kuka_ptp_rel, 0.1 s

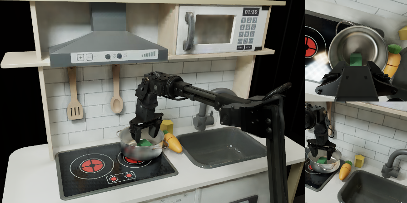R joints 12 16 -12 -2 76 1, 383 81 125, 17 3 -99, 19 -98 0, 41. Camera -193 340 476, 83 -40 -38, -42 -91 3

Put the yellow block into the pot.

PTP_REL {A1 -1.08, A2 0.15, A3 -1.72, A4 -0.20, A5 -0.79, A6 -0.21}
GRIP(50.2)
